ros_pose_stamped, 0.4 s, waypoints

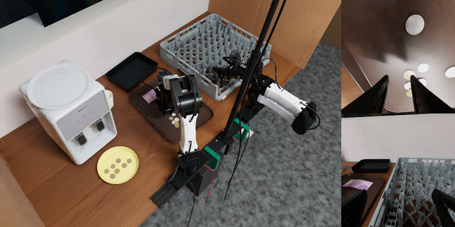R 242 -233 188, 99 11 -8, 11 -99 -2, 93. L 284 105 42, 5 0 -100, -35 -94 -2, 32. Camera -302 672 1134, 42 -42 -80, -70 -71 1
right_pose: {position: {x: 0.2419, y: -0.2333, z: 0.1878}, orientation: {x: -0.735, y: -0.035, z: -0.676, w: 0.043}}
right_gripper: {position: 0.0934}
left_pose: {position: {x: 0.2835, y: 0.1054, z: 0.0420}, orientation: {x: -0.984, y: 0.177, z: -0.025, w: 0.005}}
left_gripper: {position: 0.0322}

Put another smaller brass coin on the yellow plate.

right_pose: {position: {x: 0.2419, y: -0.2331, z: 0.1884}, orientation: {x: -0.734, y: -0.035, z: -0.677, w: 0.043}}
left_pose: {position: {x: 0.2734, y: 0.0928, z: 0.0373}, orientation: {x: -0.985, y: 0.170, z: -0.021, w: -0.005}}
left_gripper: {position: 0.0315}
